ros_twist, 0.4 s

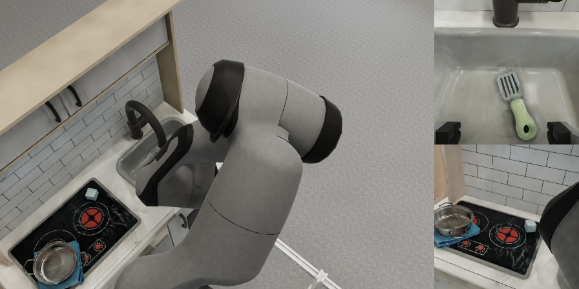R 372 -289 57, 50 0 -87, 2 -100 1, 74. Camera -82 38 1052, 34 -39 -86, -76 -65 0

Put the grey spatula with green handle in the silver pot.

twist: {linear: {x: 0.020, y: 0.000, z: -0.040}, angular: {x: 0.01, y: -0.04, z: 0.00}}
gripper: {position: 0.078}
